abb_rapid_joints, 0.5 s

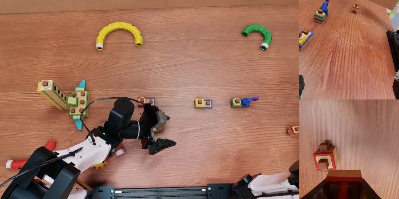R joints -55 97 67 -59 0 31, 173 -494 96, 2 -2 -100, -100 -6 -2, 30. L joints -33 87 23 29 51 8, 197 -32 115, 3 -93 -35, -94 -14 31, 92. Camera 19 24 908, 34 1 -94, -2 -100 -1
T_ROB_R: MoveAbsJ [-54.5,97.0,67.4,-59.1,-0.1,31.4], vmax, fine, tool0;
T_ROB_R: g_MoveTo 30.3;
T_ROB_L: MoveAbsJ [-32.7,86.6,23.4,29.4,50.8,7.7], vmax, fine, tool0;
T_ROB_L: g_MoveTo 91.6;

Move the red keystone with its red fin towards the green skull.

T_ROB_R: MoveAbsJ [-48.4,102.1,73.4,-60.2,-0.3,32.1], vmax, fine, tool0;
T_ROB_R: g_MoveTo 0.0;
T_ROB_L: g_MoveTo 91.8;
